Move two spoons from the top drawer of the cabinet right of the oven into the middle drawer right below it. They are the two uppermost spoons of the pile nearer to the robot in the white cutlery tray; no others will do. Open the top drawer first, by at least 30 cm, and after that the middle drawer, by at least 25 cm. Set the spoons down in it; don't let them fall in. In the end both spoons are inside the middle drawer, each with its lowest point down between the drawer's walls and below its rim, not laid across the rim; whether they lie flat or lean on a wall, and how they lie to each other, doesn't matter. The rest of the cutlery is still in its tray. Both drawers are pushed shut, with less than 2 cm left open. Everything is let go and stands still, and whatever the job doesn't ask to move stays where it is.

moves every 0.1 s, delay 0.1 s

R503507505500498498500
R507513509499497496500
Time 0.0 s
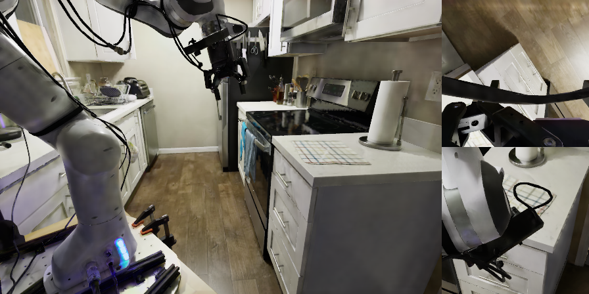C520 R507526428522597486417526549088e401463360

R514527519498494492460
R519538525497491489460
R525552534496489485460
R528562540495487482460
R530568544495486481466
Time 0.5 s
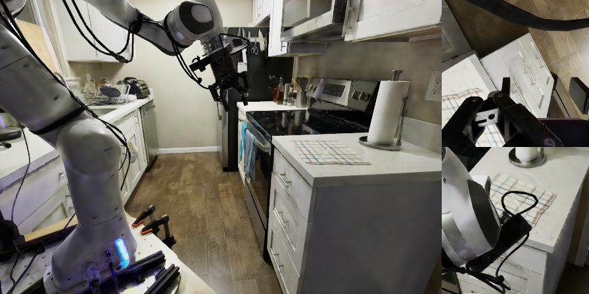C520 R515538438536592487416538539057e405462365

R531571546495485481475
R533571546495485481485
R535570546495485481494
R535571548496485481500
R535571550496485482500
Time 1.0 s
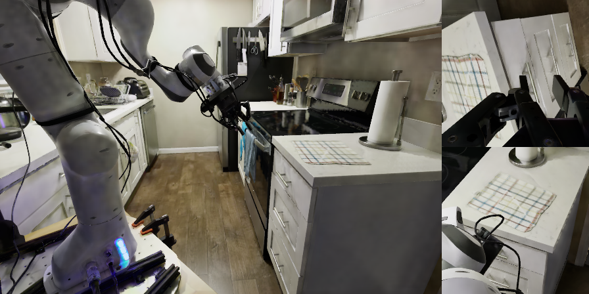C520 R526564454562578490424562519032e419461380

R537571553497485482500
R540570557498484482500
R544571557498484482500
R547572554498485481500
R550572545499490486500
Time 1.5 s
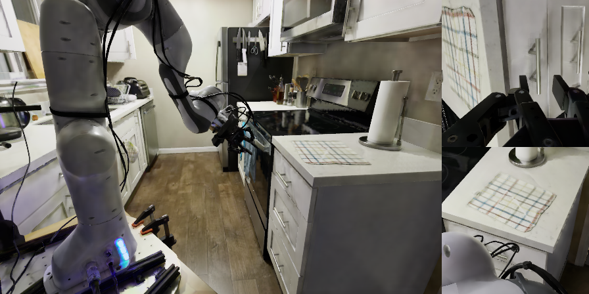C520 R537589470580561501439580500032e442468399

R552572538500494492500
R550564528501498496500
R549556519
R541542512
R533531508
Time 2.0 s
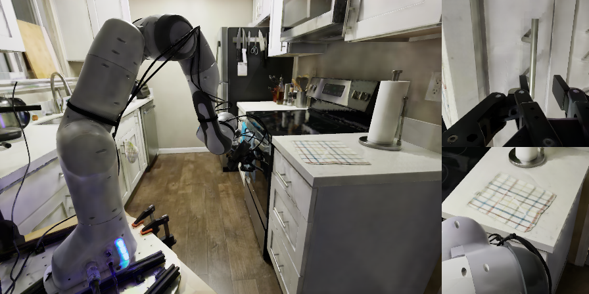C520 R551613478583556504444583496032e460483413

R522517506
R514506505
R509500504
R507497502
R505497501
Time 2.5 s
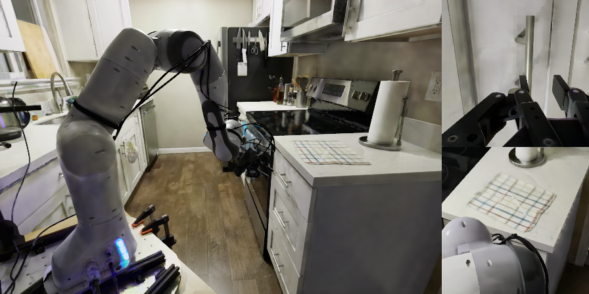C520 R556617480583556504444583497032e466489416

R505498501
R504498500
R504498500
R504499500
R504499500
R504499500
R504499500
R504499500
R504499500
R504499500
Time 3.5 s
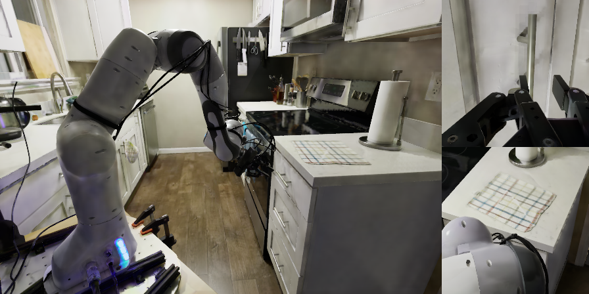C520 R556617480583555505445584497032e466489416

R502499500
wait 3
R505503501
R510507502
R518513503
R524518505
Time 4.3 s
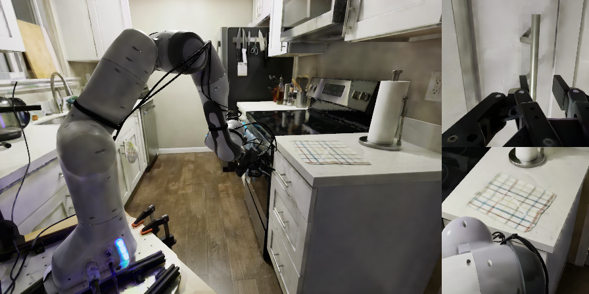C520 R559617480584554505446584497032e467491417

R529522506500499500500
R531524507
R529523508
R526522508
R520517508500498503500
